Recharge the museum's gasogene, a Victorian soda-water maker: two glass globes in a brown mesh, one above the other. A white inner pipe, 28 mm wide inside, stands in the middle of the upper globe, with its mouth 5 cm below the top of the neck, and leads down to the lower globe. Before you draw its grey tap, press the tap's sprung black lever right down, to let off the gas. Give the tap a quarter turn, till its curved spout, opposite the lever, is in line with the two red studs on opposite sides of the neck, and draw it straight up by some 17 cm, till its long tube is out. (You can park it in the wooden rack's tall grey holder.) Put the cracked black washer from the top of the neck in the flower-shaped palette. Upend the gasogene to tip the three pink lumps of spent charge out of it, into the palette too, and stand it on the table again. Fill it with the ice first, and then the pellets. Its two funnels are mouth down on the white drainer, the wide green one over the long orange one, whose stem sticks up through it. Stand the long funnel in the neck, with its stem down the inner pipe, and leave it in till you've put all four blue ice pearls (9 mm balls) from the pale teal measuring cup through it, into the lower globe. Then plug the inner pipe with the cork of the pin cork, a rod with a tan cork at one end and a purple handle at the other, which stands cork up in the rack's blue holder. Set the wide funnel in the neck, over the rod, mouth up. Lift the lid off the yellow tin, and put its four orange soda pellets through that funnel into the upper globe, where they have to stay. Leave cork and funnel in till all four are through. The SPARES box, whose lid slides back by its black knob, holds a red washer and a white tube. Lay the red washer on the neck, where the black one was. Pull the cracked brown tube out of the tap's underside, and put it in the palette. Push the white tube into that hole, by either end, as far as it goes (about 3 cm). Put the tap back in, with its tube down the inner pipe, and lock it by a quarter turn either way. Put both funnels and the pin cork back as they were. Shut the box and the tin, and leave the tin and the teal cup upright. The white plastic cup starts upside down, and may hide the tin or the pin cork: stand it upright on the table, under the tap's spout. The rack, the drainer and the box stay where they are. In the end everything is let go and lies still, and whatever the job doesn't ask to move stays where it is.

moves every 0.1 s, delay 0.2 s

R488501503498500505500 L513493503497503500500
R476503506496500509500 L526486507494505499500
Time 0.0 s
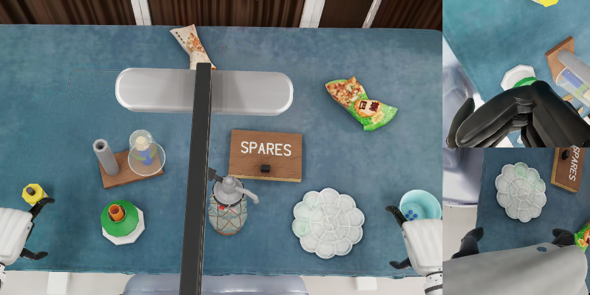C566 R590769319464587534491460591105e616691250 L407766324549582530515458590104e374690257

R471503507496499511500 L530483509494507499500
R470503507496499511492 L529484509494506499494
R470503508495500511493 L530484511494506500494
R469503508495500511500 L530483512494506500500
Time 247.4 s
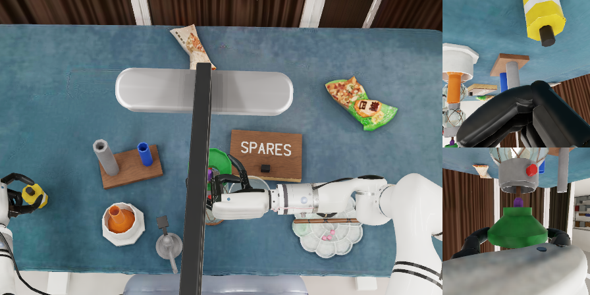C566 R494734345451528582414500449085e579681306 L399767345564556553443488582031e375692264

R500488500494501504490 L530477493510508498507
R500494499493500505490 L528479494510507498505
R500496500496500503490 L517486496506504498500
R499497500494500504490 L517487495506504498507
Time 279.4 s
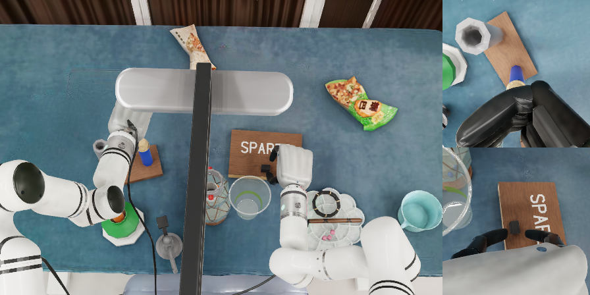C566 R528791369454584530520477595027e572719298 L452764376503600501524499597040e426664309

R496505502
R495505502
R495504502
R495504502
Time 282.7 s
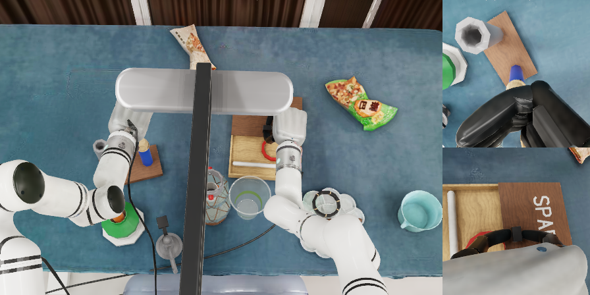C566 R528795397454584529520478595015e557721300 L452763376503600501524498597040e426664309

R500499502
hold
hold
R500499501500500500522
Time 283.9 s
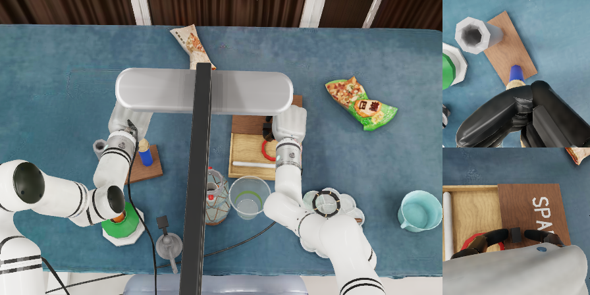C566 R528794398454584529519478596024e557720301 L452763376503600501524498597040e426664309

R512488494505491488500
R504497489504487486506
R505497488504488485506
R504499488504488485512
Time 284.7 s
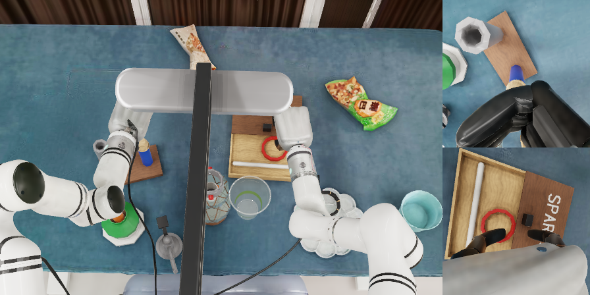C566 R533787389475593527485469594036e572711303 L452763376503600501524498597040e426664309

R496500494504486486512
R495500495504486486515
R495501496503486486511
R495501496503486486514
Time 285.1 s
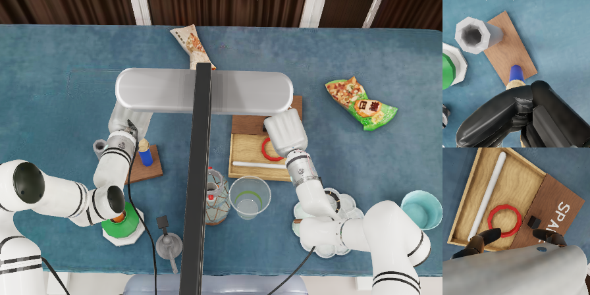C566 R532787386490595529461470587052e573709303 L452763376503600501524498597040e426664309

R496501497503486486512
R497502497503486486515
R497502496504485486512
R499504495504485487509
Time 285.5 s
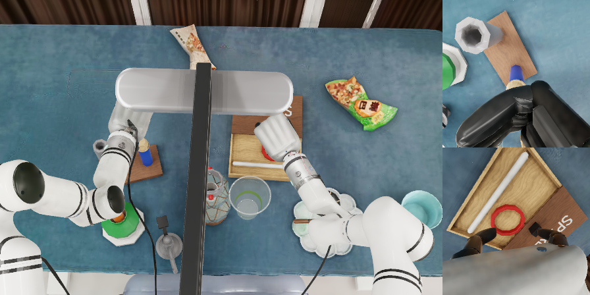C566 R531788385503595532439477576067e573706305 L452763376503600501524498597040e426664309

R500505495503485487506
R501505495503487488500
R501504496503488490500
R502504497502490491500
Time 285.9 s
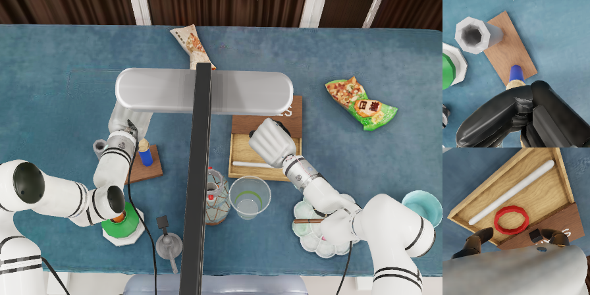C566 R530790383513592537421486560075e573703306 L452763376503600501524498597040e426664309

R502503499503490491500
R501504499503489491500
R501505499502490492500
R499504499501494496500
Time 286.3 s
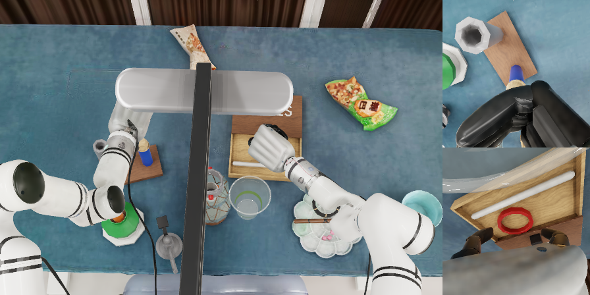C566 R531791382519588543412496548075e572702306 L452763376503600501524498597040e426664309

R499502499
R498501499
hold
hold
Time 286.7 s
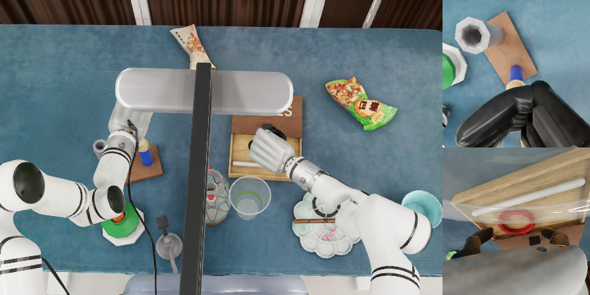C566 R532792382520587545409500542075e571703306 L452763376503600501524498597040e426664309

R500506502
R501510504
R502511503
R501507501
R501506501
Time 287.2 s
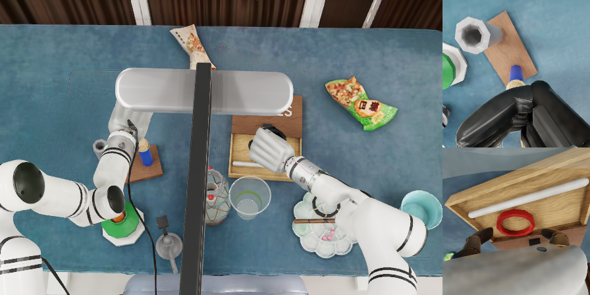C566 R532794383520587545409499541076e570706306 L452763376503600501524498597040e426664309

R501506502
R501506502
R501506502
R501505502
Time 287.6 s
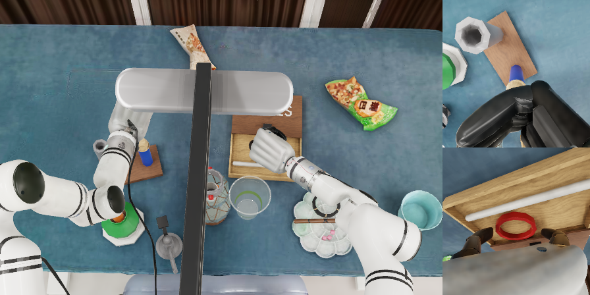C566 R532797384520587545409499541076e569709304 L452763376503600501524498597040e426664309

R502505500500500499485
R503504500500500499485
R502503500500500500481
R501502500500500500487
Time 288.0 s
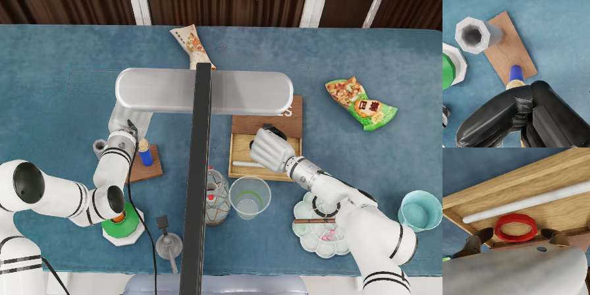C566 R533798385520587546409500541071e568712303 L452763376503600501524498597041e426664309

R500502499499500500489
R500502499499500500489
R500502499500500499489
R500502498
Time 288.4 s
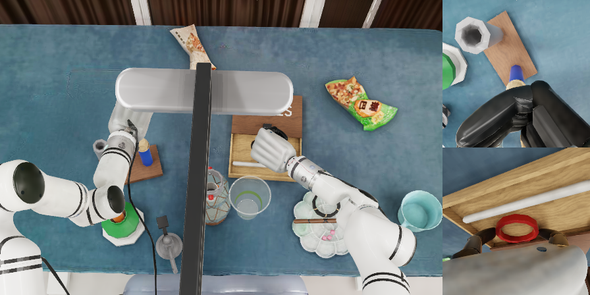C566 R533798385520587546409499541067e568713303 L452763376503600501524498597041e426664309

R500501498
hold
hold
hold
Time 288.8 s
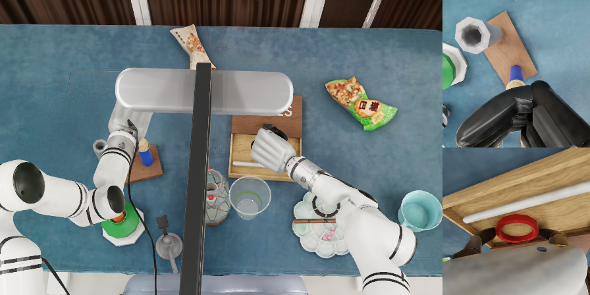C566 R533798385521586546409500541067e568712303 L452763376503600501524498597041e426664309

R500500497
R500500495
R500490495
R500480496
R493464494502498501490
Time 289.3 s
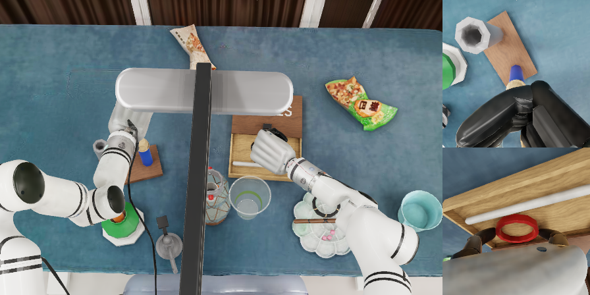C566 R533798383521587545409501541067e569710304 L452763376503600501524498597041e426664309

R487454490504496501490
R480452481504496502490
R478453476504497502490
R480452473503498502490
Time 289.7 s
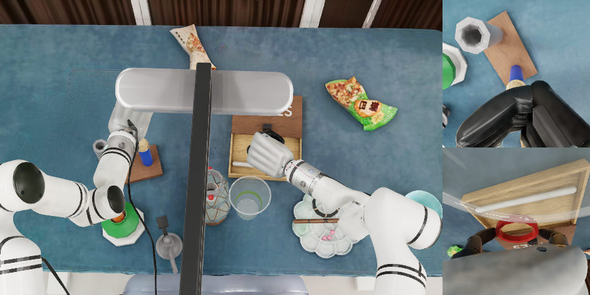C566 R529786377520586547407501537067e574695307 L452763376503600501524498597041e426664309

R483450474503499501490
R485448477502499501490
R484448477502499502490
R481449478502499501490
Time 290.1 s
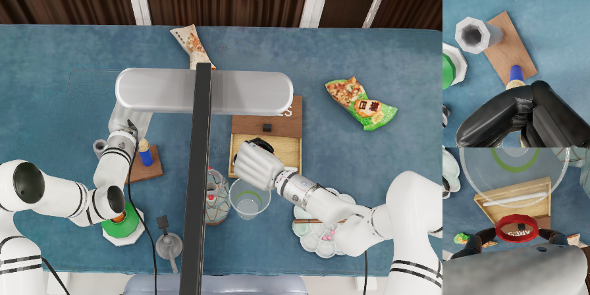C566 R521769364517585550405500532067e577678307 L452763376503600501524498597041e426664309

R477452477
R474464483501500501490
R473476487500500501490
R475482489
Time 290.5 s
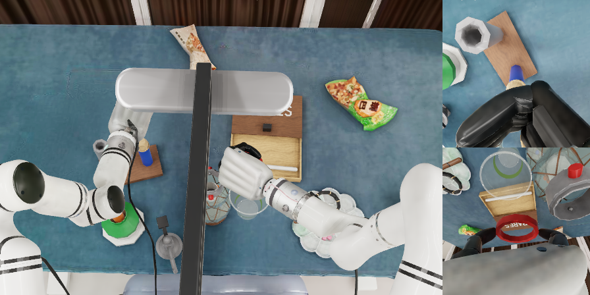C566 R511751353516584551405499530067e575663304 L452763376503600501524498597041e426664309

R482485493
R485494496500501501490
R485500497
R485501497499501500490
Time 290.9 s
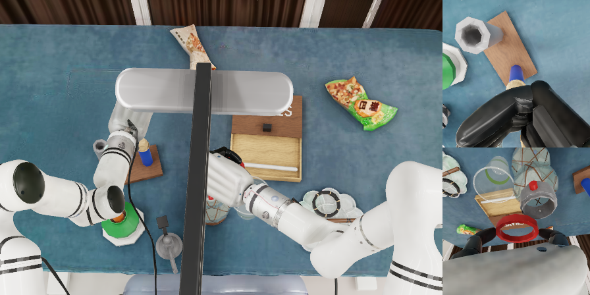C566 R502745348515585550404500529067e569658304 L452763376503600501524498597041e426664309

R488501498
R490500499
R493499500
R494498501500500501490
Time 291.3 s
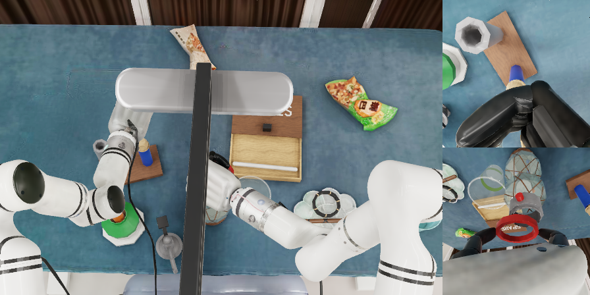C566 R497747346516586548405501530067e564659306 L452763376503600501524498597041e426664309

R494498501
R494498502
R494498502
R495498503
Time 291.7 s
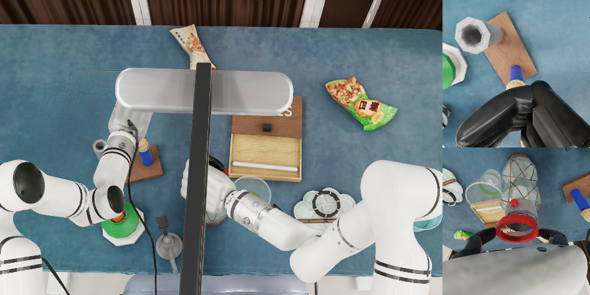C566 R494748344515587547404501529067e562660307 L452763376503600501524498597041e426664309

R497497504
R499497504
R500496505
R500496504
